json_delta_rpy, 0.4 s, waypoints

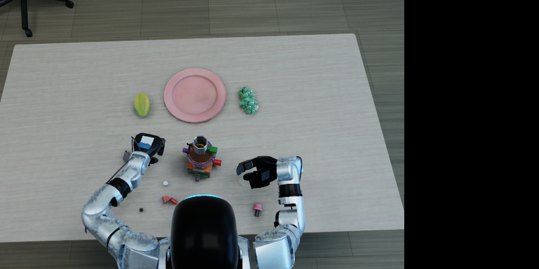R 229 -116 177, -11 85 51, 51 49 -71, 27, tips -52 65 119, -50 99 127, -62 41 42. L 334 159 75, -6 -6 -100, 87 -49 -2, 13, tips 5 78 130, 4 94 126, 45 43 58. Camera -10 0 1082, 38 0 -92, -4 -100 -1

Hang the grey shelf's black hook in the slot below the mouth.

{"right": {"position": {"x": -9.3, "y": -3.0, "z": 10.9}, "rotation": {"roll": 3.6, "pitch": -3.5, "yaw": 3.5}, "grip": 0.36, "thumb": {"thumb_x": 0.0, "thumb_y": 0.4, "thumb_z": -0.1}, "index": {"index_x": 0.0, "index_y": -0.1, "index_z": 0.0}}, "left": {"position": {"x": -6.3, "y": 38.9, "z": -3.3}, "rotation": {"roll": 33.8, "pitch": -1.1, "yaw": -20.4}, "grip": 0.20, "thumb": {"thumb_x": 0.0, "thumb_y": 0.3, "thumb_z": -0.1}, "index": {"index_x": -0.1, "index_y": -0.5, "index_z": -0.2}, "middle": {"middle_x": 0.0, "middle_y": 0.0, "middle_z": -0.1}}}
